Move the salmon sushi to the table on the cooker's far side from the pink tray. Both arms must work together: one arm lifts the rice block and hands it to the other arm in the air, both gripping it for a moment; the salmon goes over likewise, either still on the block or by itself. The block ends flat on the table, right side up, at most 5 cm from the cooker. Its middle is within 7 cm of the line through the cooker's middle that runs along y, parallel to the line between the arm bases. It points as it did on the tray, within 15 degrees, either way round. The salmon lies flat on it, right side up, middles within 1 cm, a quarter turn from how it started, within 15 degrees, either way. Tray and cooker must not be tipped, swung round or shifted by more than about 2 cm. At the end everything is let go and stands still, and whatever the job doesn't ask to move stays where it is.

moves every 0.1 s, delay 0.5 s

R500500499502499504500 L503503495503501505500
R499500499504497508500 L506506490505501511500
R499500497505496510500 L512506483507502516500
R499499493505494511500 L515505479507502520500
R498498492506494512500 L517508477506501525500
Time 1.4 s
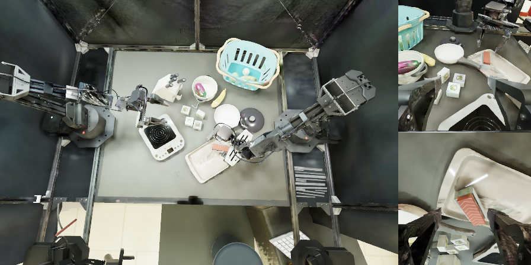C574 R536742302469592525442502419065 L475715331594533492505509599065

R498498493506494512500 L517509477505500529500
R498498494506493512500 L518509475496490532500
R499499495506494512500 L517509474488481534500
R499500494506494511500 L517508473484471535500
R499500494507494511500 L517507474484465535500
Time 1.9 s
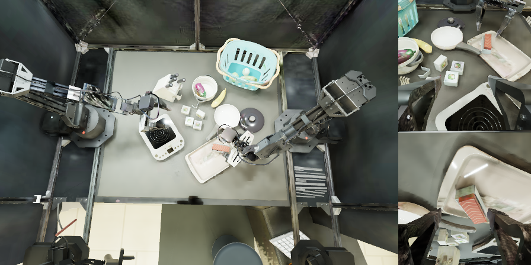C574 R535743302457585531444501417065 L478720326581558496503502600065

R499500495507494511500 L516506475486463533500
R499500495507494511500 L515504476488463531500
R500500496505495507500 L513502479491467526500
R501499496503497503500 L512500481494470523500
R501499498 L509496488497483513500
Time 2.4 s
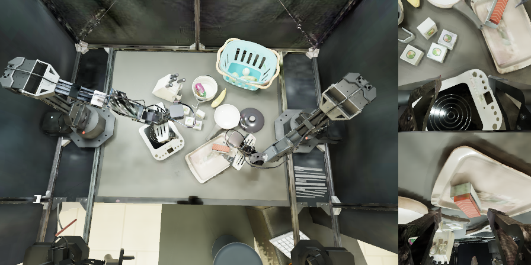C574 R534743301443575534448499414065 L483727317544590503473510596065

R501500498 L506492494499494504500
R501500498 L505490498
R501500497 L505490499
R501499497 L504491499
R501499498 L504491499
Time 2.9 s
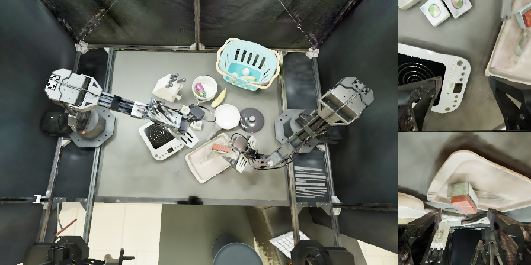C574 R534743300434566536453500412065 L488732307497600501424497565065

R501499498 L503492499
R501499497 L503492499
R501499497 L502493499
R501499498 L503493499
R501499497 L502493499
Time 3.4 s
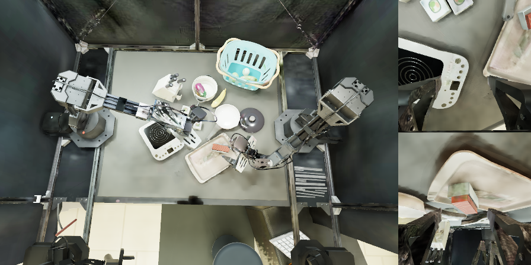C574 R534743300434566536453500412065 L488731307496600501424497565065

R501499497 L502493499
R501499497 L502493499
R501499497 L502493499
R501499497 L502493499
R501499497 L502493499
R501499497 L502493499
R501500498 L503493499
L502493499
L502493499
L502493499
L502493499
L502493499
L502493499
L502495500
L501497500
L501497499
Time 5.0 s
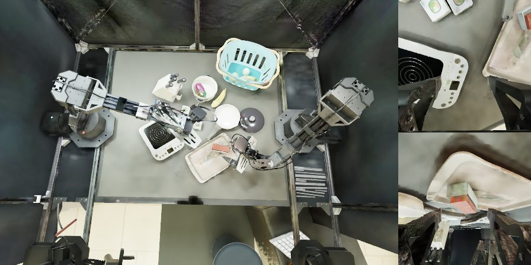C574 R534743300433566536453500412065 L488731307496600501424497564065

L500497499
R498505500500499500500 L500498500500490500500
R497510501 L500498500500481500500
R495516502500498500500 L500498499500469499500
R494519504500498500500 L501498500500461499500
R494517505 L500499500500456500500
R495516506500499499500 L498501500500455501500
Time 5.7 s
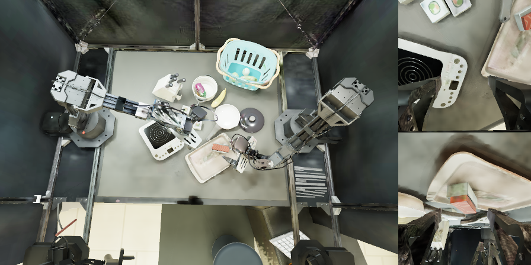C574 R534743299433565535454500411065 L489730307497600501421497561065

R500500500500500500500 L500500500500500500500
R500500500 L500500500500500500500
R500500498 L500500500500496500500
L500500500500493500500
R500497499
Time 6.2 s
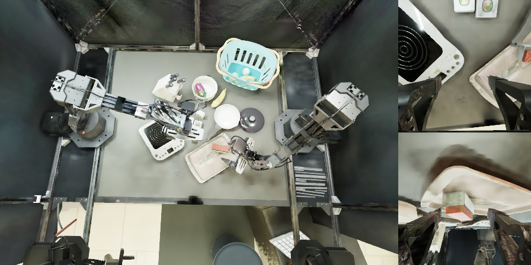C574 R532747298430564533457499410066 L490729306498600499400498504065

R499497498
R498497499
R498495500499496501500
R498493501499493501500
R498492503499493500500
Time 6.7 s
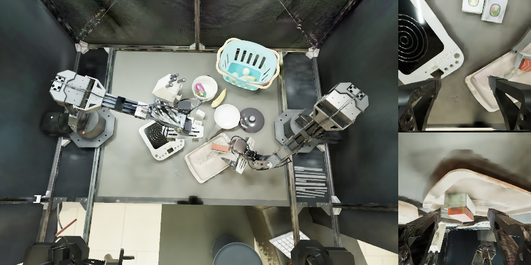C574 R533747299431565534456500410065 L490729306498600499400498503065

R497494507499493500491
R496495509500492500491
R495496510500492500495
R496497509500493500500
R497499509500493499500
R497500509500492499500
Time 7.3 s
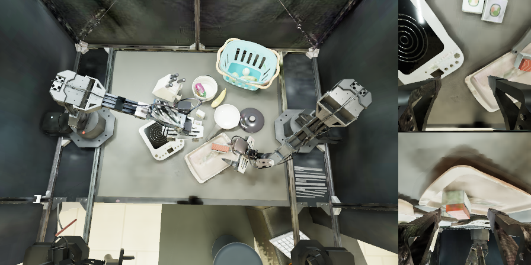C574 R533745298428565526465499406062 L490729306498600499400498503065

R496500509500492500500
R497502508499495500500
R497503506
R498504505
R498505505
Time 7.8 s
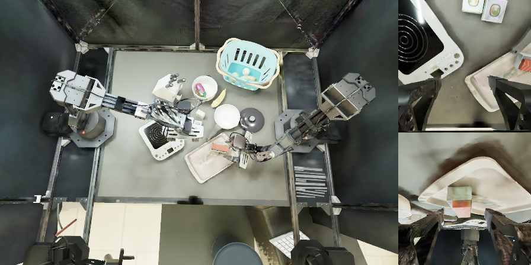C574 R532745301426565517478500402057 L490729306498600499400498503065

R499507505
R499507505
R499507505
R499507505
R499507505
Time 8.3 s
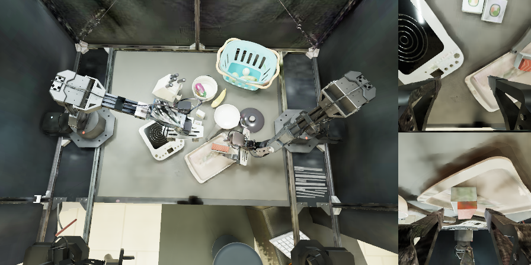C574 R531746301425565512484499401057 L490729306498600499400498503065

R499505506
R499502505
R499500506
R499501505
R499501505
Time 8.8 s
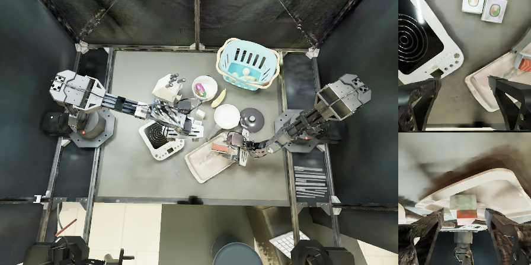C574 R531749301425565511484499401057 L490729306498600499400498503065

R499500505
R499500505
R499500505
R499500505
R499500505
R499500505
R499500505
R500500503
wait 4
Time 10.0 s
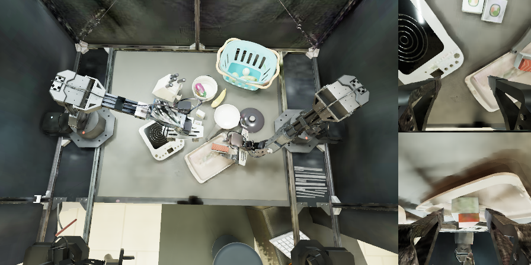C574 R530750302425565512483499401057 L490729306498600499400498503065

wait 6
R500500500500500500465 L500500500500492500500
R500500500500500500465 L500500501500483500500
R500500500500500500478 L499500500500471501500
R500500500500500500489 L498500500500462501500
R500500500500500500489 L498500500500458501500
R500500500500500500489 L498501500500457501500
L497501500500458501500
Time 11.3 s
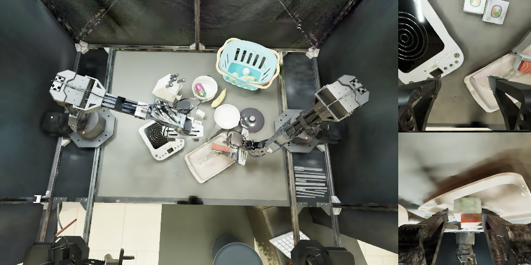C574 R531750303426566513483499402039 L490729306498600499400498497065

L496501500500459501500
R500488500500503500490 L497501500500467501500
R500476500500505500490 L498501500500475501500
R489459494499510501490 L498501500500487501500
R479448488498514502490 L497502499500495501500
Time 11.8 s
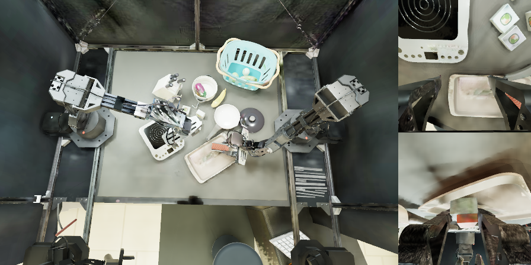C574 R531750303426566513483499402034 L490729306499600498426498433065

R461452480497516502490 L498501499
R446460475497517501490 L498501499
R442472478497515501490
R444480484498514501490
R451486496498508501490
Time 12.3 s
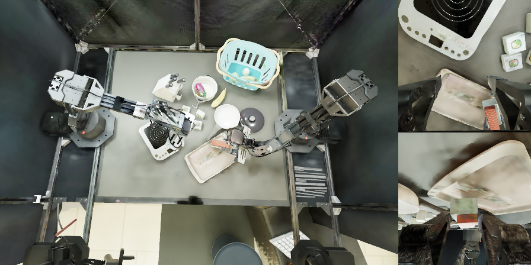C574 R529739305428566523472503404034 L490729306499600498453498412065

R457490504499503501490
R463492509
R467493509
R478494502
R487493498
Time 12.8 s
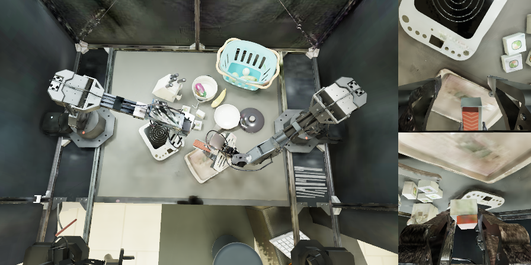C574 R508728299435566537452501412035 L490729306499600498453498412065

R492493495
R493493494499499502490
R494493493499498503490
R494493494499498503490
R494493494
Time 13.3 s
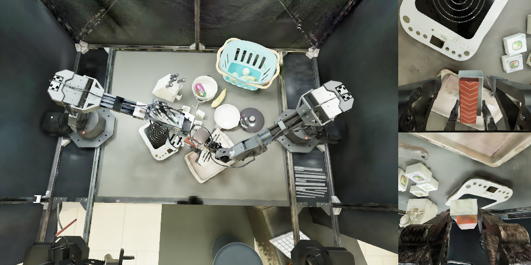C574 R498728304436567538450501413035 L489729306499600498453498412065

R495494495
R496494494
R496494494
R496494495
R496494495
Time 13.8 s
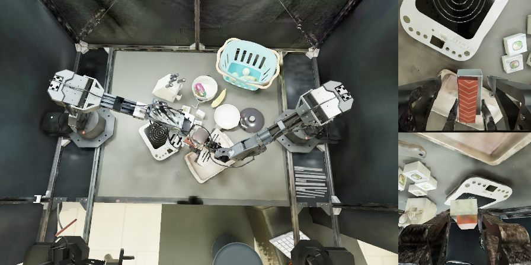C574 R497728304435566538450501413035 L489729306499600498453498412065

R496494495
R496494496
R496494496
R497495497
R498496497
R498496497
R498496497
R498496497
R499497498
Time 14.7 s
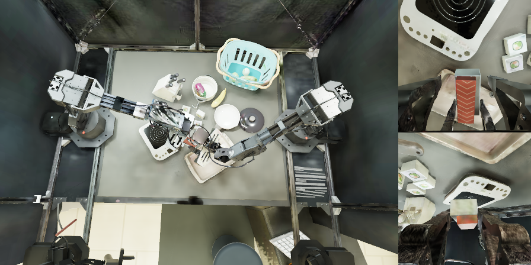C574 R497727304434566537451500413035 L489729306499600498453498412065

R500498498
R500499498
R500499498
R500499498
R500499498 L499501502500498500492
L499501504501497499492
L499501504501497499460
L499499503500498499464
L500499502500499499478
L500498502500499500489
L500499501500500500489
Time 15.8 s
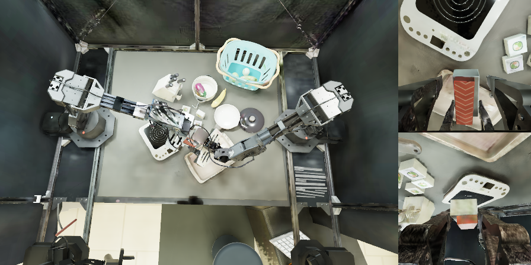C574 R496727303434565537451500413035 L489730306499600498455498411058

L500499501500500500489
L500499501
L500499501
R500499500500500500514 L500499501
R500499500500500500513 L500499501
R500500500500500499509
hold
R500502501
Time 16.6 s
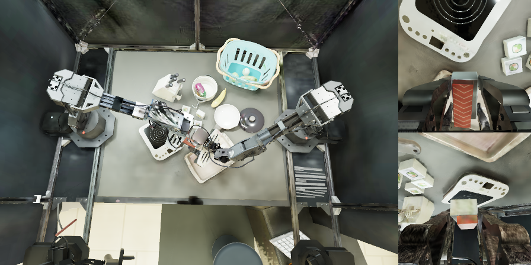C574 R496727303434565537451500413035 L489730307499600499455499410034

R500502501
R502497500501502499500
R504490498501504500500
R504490498500503500500
R503492497
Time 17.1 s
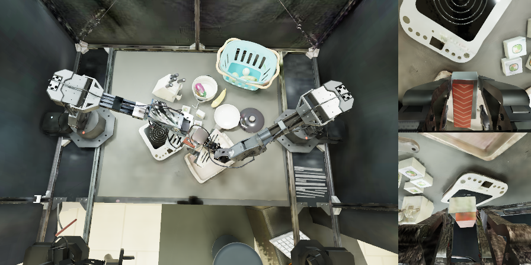C574 R496726303434565536451499413046 L489730307499600499455498410034

R501497499
hold
hold
hold
R500501500501500499466
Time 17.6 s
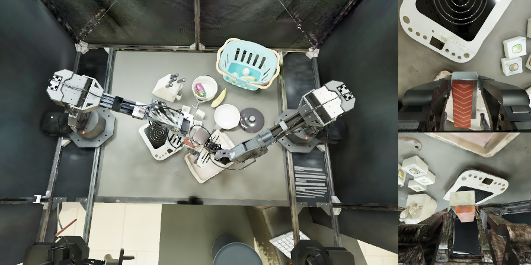C574 R497723302435565538448499414046 L489730307499600499455498410034

R501501500501500499466
R500501500500500500479
R500502500500500500489
R500502500500500500489
R500501501500500500489
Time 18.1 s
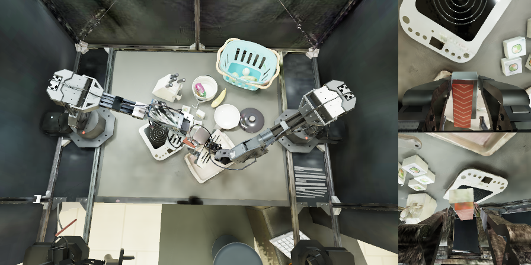C574 R497722302435566539448499414034 L489730307499600499456498410034

hold
hold
hold
hold
hold
R501502500
hold
R501502500
R501502500
R501502500
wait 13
R500497500 L500503500
R500494501 L500506500
R500491500 L499507500
R499488500 L498508501
R497488500 L486508506
R496488501 L474509512
R497489500 L462509515501509503490
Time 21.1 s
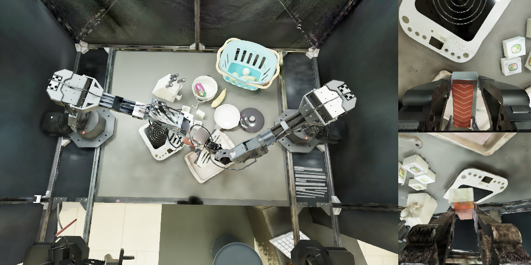C574 R497722302435566539448499414024 L489730307500600499455499410034

R500493498 L452514515501519505490
R504496493 L447518508503534508490
R505499490 L449518501503544508490
R501497497 L462511496501547504490
R499496501 L464510495501548503490
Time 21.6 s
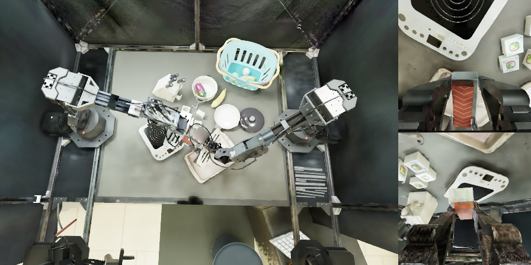C574 R496720304435565539448499415024 L488728309507600497454501411034

R499496501 L465510494501548503490
R498495501 L465510494501548502490
R498495501 L465510494501548502490
R498495501 L465510495501548503490
R498495501 L465511495501548503490
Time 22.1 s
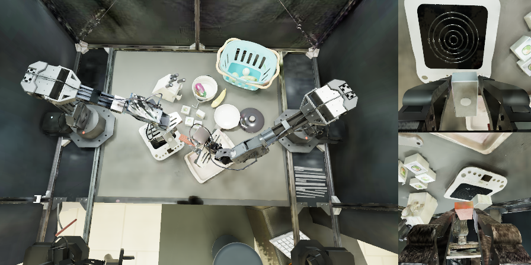C574 R498720302436566538448499415024 L469732311500600499409500458034

R498495501 L466511496501548503490
R498495501 L466510495501548502490
R498495500 L466510495501548502490
R499496500 L465511495502548503490
R499497501 L466511496502548503490
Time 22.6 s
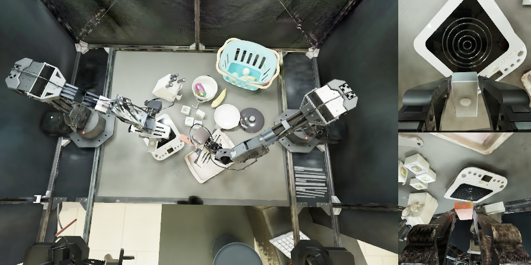C574 R498720302436566538448499415024 L456733309499600500406500533034

R499498500 L467513497502548503490
R499498500 L469515498502548502490
R499498500 L474518498502542502490
R499498500 L478520499501537502490
R499498500 L482530500501522503490
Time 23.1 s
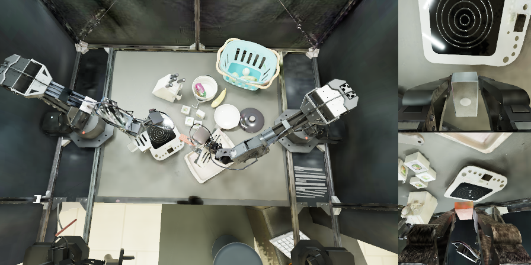C574 R498720302435566538448499414024 L443735307500600501455499589034

R499498500 L483540500501509503490
L488542500502502503490
L490539501502501503490
L493527502502500503490
L493517503502500504490
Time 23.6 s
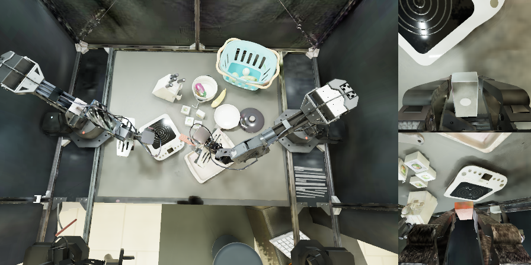C574 R498719302435566538448499414024 L434740306502600500515499599034

L493510503502500504490
L492509503502500504490
L493508503502501503490
L493508503501500503490
L493508503501500503490
